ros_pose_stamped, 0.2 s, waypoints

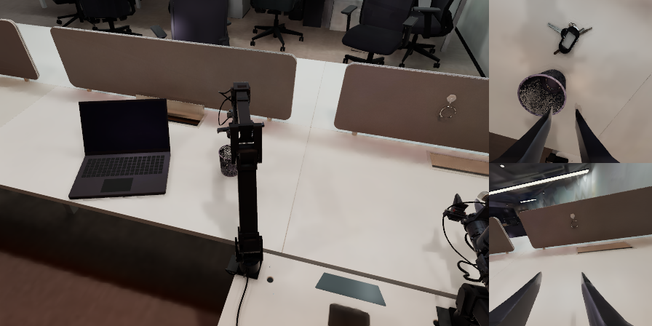R 276 -283 193, 100 8 -2, 8 -98 -18, 55. L 409 451 141, 11 4 -99, 43 -90 1, 33. Camera -523 171 939, 71 20 -68, 27 -96 0
right_pose: {position: {x: 0.2763, y: -0.2828, z: 0.1926}, orientation: {x: -0.713, y: 0.037, z: -0.694, w: 0.093}}
right_gripper: {position: 0.0554}
left_pose: {position: {x: 0.4085, y: 0.4507, z: 0.1415}, orientation: {x: -0.973, y: -0.222, z: -0.058, w: 0.009}}
left_gripper: {position: 0.0329}

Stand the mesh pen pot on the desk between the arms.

right_pose: {position: {x: 0.2762, y: -0.2828, z: 0.1903}, orientation: {x: -0.715, y: 0.037, z: -0.691, w: 0.095}}
right_gripper: {position: 0.0567}
left_pose: {position: {x: 0.4146, y: 0.4527, z: 0.1211}, orientation: {x: -0.973, y: -0.222, z: -0.058, w: 0.009}}
left_gripper: {position: 0.0320}
